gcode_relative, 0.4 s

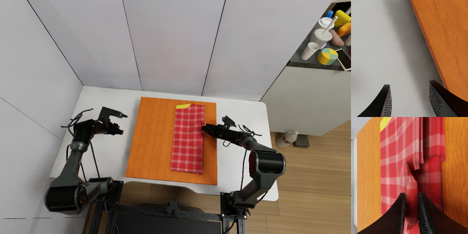R 341 -147 143, 41 71 -58, -1 -63 -78, 12. L 272 312 214, 46 -12 -88, -24 -97 0, 40. Camera -104 -17 1090, 47 3 -88, 10 -99 2

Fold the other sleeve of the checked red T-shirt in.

T1 G91 G1 X0.3 Y0.4 Z0.4 A0.0 B0.0 C0.0 S40.2
T2 G91 G1 X0.0 Y0.0 Z0.0 A0.0 B0.0 C0.0 S40.5
